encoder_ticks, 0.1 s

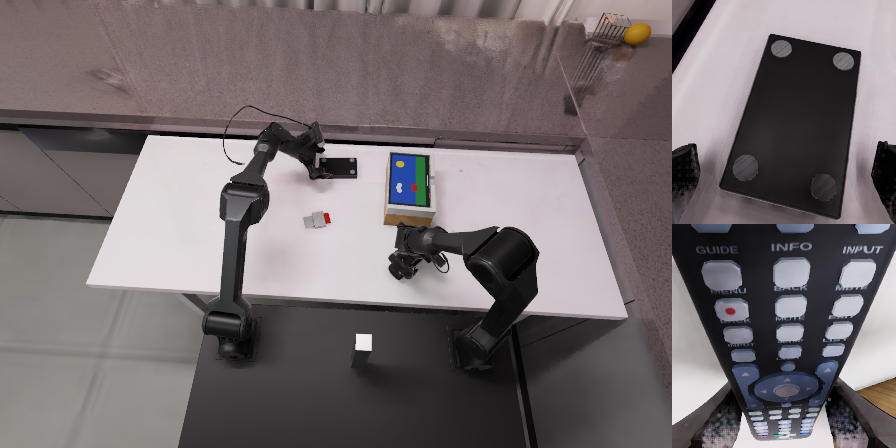R joints 43 102 -43 -45 45 -54, 268 -194 23, 34 -36 -87, 73 68 0, 47. L joints -6 145 -123 -47 62 88, 541 108 41, 20 -64 -74, -96 -29 -1, 99. Camera -181 37 947, 48 2 -88, 5 -100 0
2532,3207,1564,1541,2558,1429,47,1978,3701,653,1509,2755,3046,99

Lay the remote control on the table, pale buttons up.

2551,3217,1538,1562,2590,1429,75,1956,3744,621,1503,2741,3032,100
